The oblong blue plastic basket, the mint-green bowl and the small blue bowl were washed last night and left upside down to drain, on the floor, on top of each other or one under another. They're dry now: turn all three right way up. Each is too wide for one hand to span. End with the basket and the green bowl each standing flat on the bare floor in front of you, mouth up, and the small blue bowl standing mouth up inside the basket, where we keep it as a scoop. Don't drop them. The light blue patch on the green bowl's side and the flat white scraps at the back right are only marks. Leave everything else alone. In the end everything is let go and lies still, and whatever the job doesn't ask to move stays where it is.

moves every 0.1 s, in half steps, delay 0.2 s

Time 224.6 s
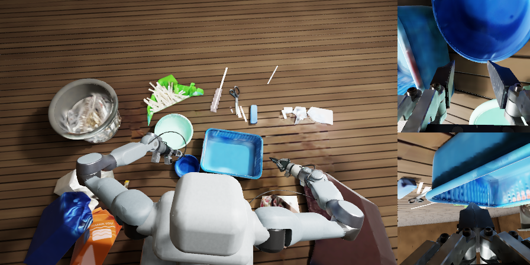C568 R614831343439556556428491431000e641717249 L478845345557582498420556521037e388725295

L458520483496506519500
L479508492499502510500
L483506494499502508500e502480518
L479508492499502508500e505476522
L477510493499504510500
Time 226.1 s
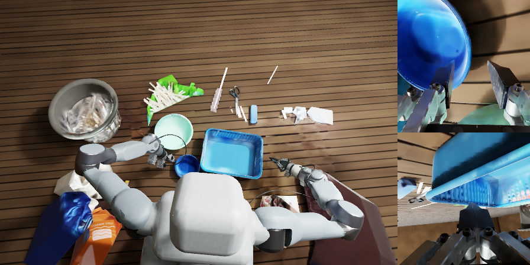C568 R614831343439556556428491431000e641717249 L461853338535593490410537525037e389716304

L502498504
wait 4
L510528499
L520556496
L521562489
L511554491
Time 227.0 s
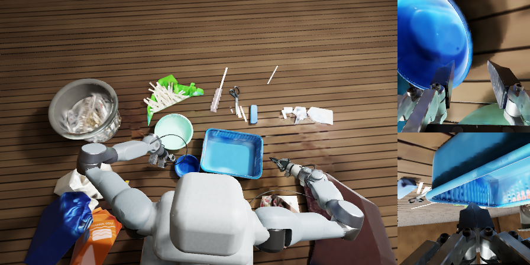C568 R614831343439556556428491431000e641717249 L463856339536593491410537525037e391717305

L506538497e526516519
L505530495e524508519
L498516498500502500464
L498506500500500500464
L496500502500500500475
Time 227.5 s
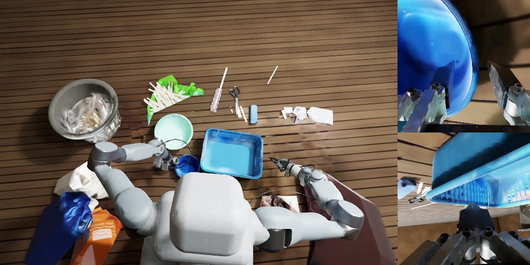C568 R614831343439556556428491431000e641717249 L467866336536593490411537525031e398723309

L498500502500500500495
hold
L498500502e505490511
L498488502e499482512
L496476502
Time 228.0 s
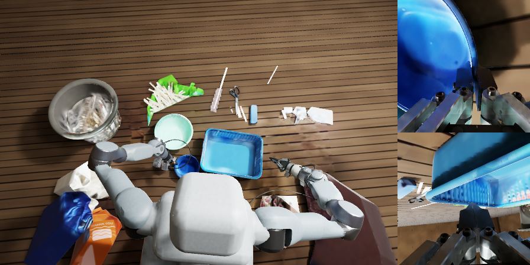C568 R614831343439556556428491431000e641717249 L467866337536593490411537525003e398723309

L496464500
L494458497
L490452499
L486450500
L492468499
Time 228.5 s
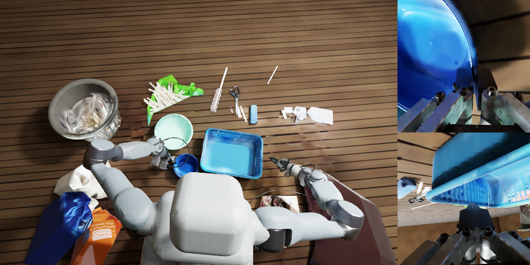C568 R614831343439556556428491431000e641717249 L465859337535593490410537525003e395718310

L500490498e499484506
L504500496e505492509
hold
hold
hold
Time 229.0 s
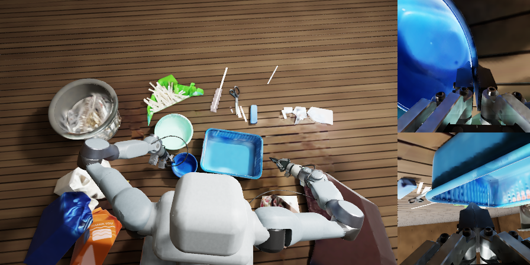C568 R614831343439556556428491431000e641717249 L463854337535593490411537525003e392713309

L497468512500496500498
L493438527500492500498
L509414541502488500498
L527408543502486500498
L557410540502484500498
L571416538502484500498e511466521
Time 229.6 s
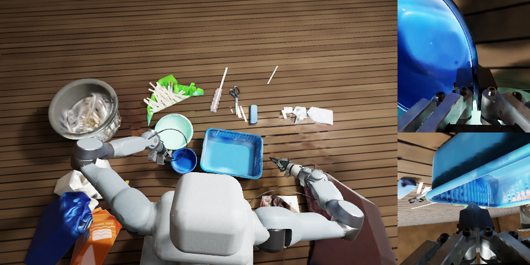C568 R614831343439556556428491431000e641717249 L463842342535593492408536518003e389707307

L577438525502488498498e520476530
L569458518502490500498
L564470511500490502498
L543480509
L547486507500496498498
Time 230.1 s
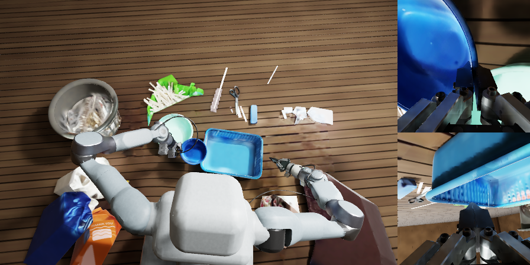C568 R614831343439556556428491431000e641717249 L479827350535593498407536505003e392701312

L555490506498492500498
L575486507500492500498
L545490503
L544496497500496500498
L556502499500492502498
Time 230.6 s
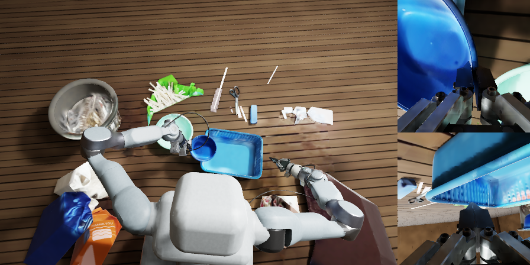C568 R614831343439556556428491431000e641717249 L493822352536593500407536500003e399703318

L578498499500492500498
L544500501e523522511
L540504501500496500498e523524509
L554508500500492500498
L578506495500494500498
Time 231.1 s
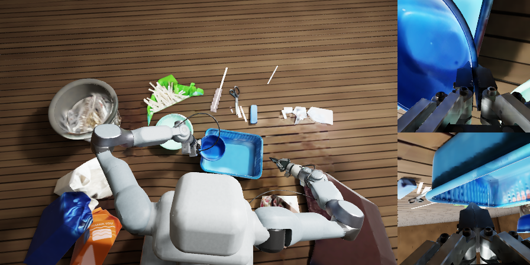C568 R614831343439556556428491431000e641717249 L506822352535594503407535495003e407706323

L544506497
L542508499498496500498
L552514500498492500498
L568512494500494500498
L558514495
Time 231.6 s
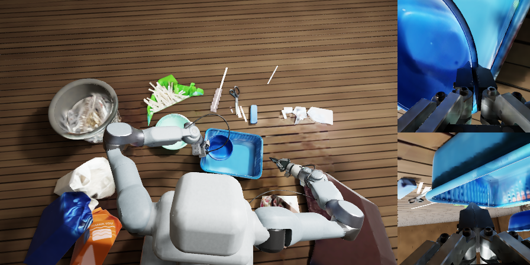C568 R614831343439556556428491431000e641717249 L520824352535594504407535490003e416711327

L550514496500496500498
L542514497e534530502
L526512497498496502498e522524499
L524508497
L524508499
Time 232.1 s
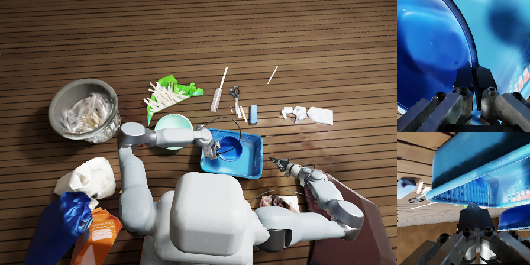C568 R614831343439556556428491431000e641717249 L534827351535594505407535487003e427717330

L520508498
L514508496500498500498
L512506499
L514506496
L514506498
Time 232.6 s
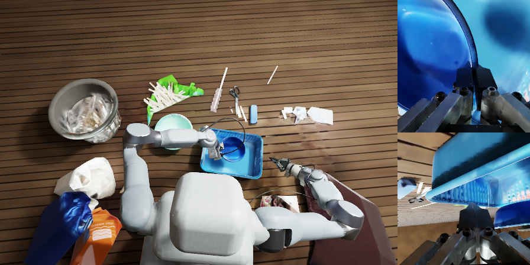C568 R614831343439556556428491431000e641717249 L539828350535594506408535485003e432720330

L514506498500498500498
L508504499
hold
hold
hold
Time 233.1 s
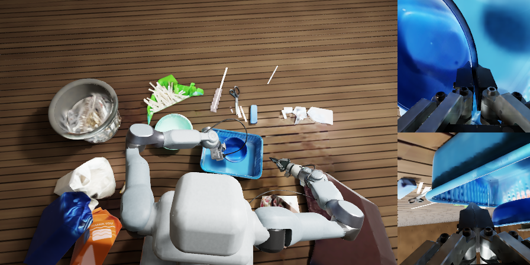C568 R614831343439556556428491431000e641717249 L542829350535594506408535485003e435721330

L500532500
L500560498
L495566495
L494566499
L498568502
L494560499e514540480
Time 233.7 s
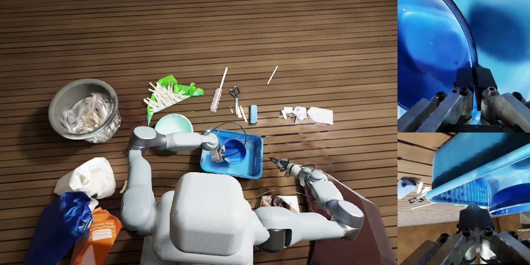C568 R614831343439556556428491431000e641717249 L542839350535594506408535484003e437726329

L494560499e514542478
L498558500
L500554500
L496532502
L496526502
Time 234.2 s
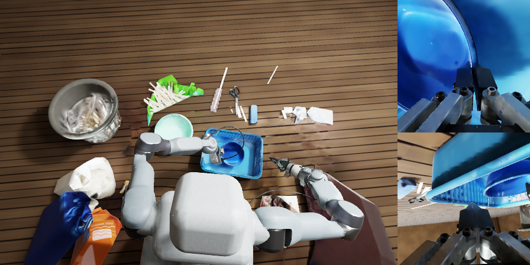C568 R614831343439556556428491431000e641717249 L542854350535594506408535484003e442735325

L500526502
L500528496e506526483
L498524498e502524484
L498516498
L500512500
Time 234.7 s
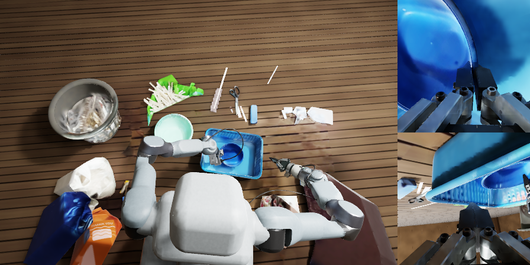C568 R614831343439556556428491431000e641717249 L542861350535594506408535485003e444739322

L502512500
L502514500
L500516500
L500512498
L498506498e497512490
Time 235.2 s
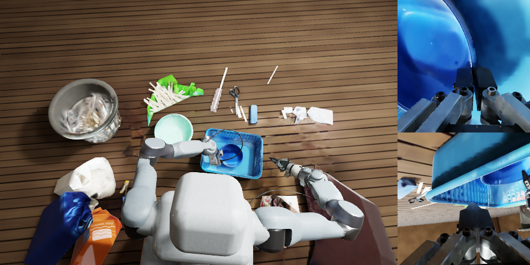C568 R614831343439556556428491431000e641717249 L542864350535594506408535484003e446741321

Le497510492
hold
hold
hold
L498500500500500500530
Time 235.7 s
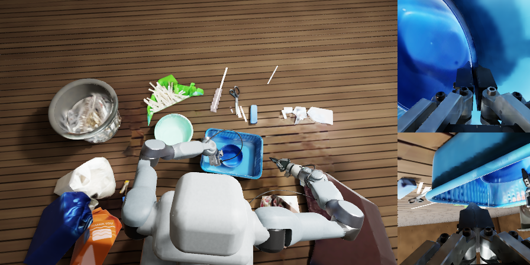C568 R614831343439556556428491431000e641717249 L542865350535594506408535484003e446743320

L500500500500500500530
L500500500500500500524
L502500500500500500507
hold
hold
hold
